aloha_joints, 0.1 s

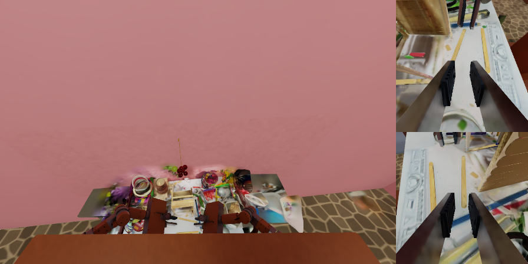R joints 109 -75 -139 -78 59 48 -53, 283 -2 22, 13 70 -71, 98 -19 0, 18. L joints -81 -69 134 -107 -42 54 51, 284 122 38, 6 -71 -70, -100 -8 1, 19. Torso joints 90. Base. Camera 55 1 871, 75 -1 -66, -1 -100 1
[-1.415, -1.213, 2.333, -1.867, -0.738, 0.934, 0.896, 0.22, 1.904, -1.311, -2.430, -1.365, 1.034, 0.835, -0.928, 0.21, 0.090, 0.000, 0.000, 0.000]

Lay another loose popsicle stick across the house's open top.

[-1.415, -1.213, 2.333, -1.867, -0.738, 0.934, 0.896, 0.21, 1.907, -1.319, -2.433, -1.349, 1.036, 0.828, -0.936, 0.20, 0.090, 0.000, 0.000, 0.000]
